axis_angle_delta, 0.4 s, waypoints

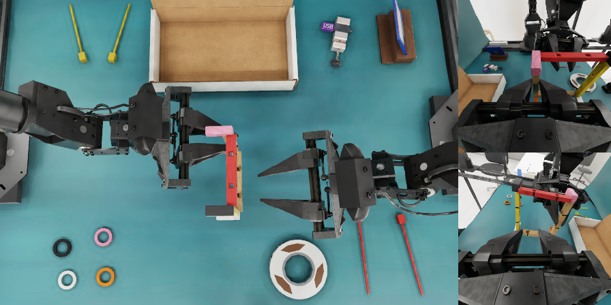R -88 -57 144, -1 95 -32, 99 6 14, 32. L -14 4 141, -1 -97 -22, -100 1 0, 11. Camera -166 4 766, 21 0 -98, -2 -100 0

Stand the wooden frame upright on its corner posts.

right position: -2.9 0.6 0.6; rotation: 0.53 0.79 -0.30 10.3
left position: 0.6 0.0 -0.1; rotation: -0.41 -0.29 0.87 0.6; gripper: 0.0
